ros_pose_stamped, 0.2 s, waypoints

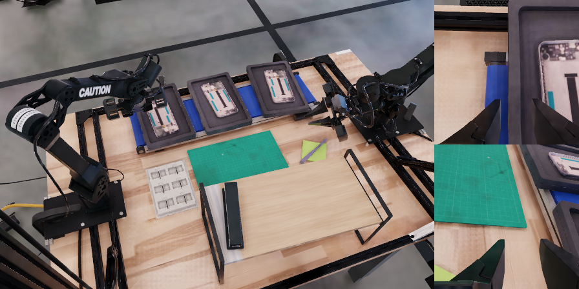R 37 -217 100, 28 85 -45, 94 -15 30, 23. L 247 287 112, 56 2 -83, 2 -100 -1, 19. Camera -526 279 894, 57 -19 -80, -32 -95 0
right_pose: {position: {x: 0.0374, y: -0.2169, z: 0.1001}, orientation: {x: -0.597, y: -0.608, z: -0.470, w: 0.230}}
right_gripper: {position: 0.0228}
left_pose: {position: {x: 0.2467, y: 0.2874, z: 0.1116}, orientation: {x: -0.957, y: -0.007, z: -0.291, w: 0.006}}
left_gripper: {position: 0.0194}

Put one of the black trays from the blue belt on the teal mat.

right_pose: {position: {x: 0.0374, y: -0.2169, z: 0.1001}, orientation: {x: -0.596, y: -0.607, z: -0.471, w: 0.231}}
right_gripper: {position: 0.0222}
left_pose: {position: {x: 0.2478, y: 0.2869, z: 0.1009}, orientation: {x: -0.957, y: -0.009, z: -0.291, w: 0.006}}
left_gripper: {position: 0.0187}
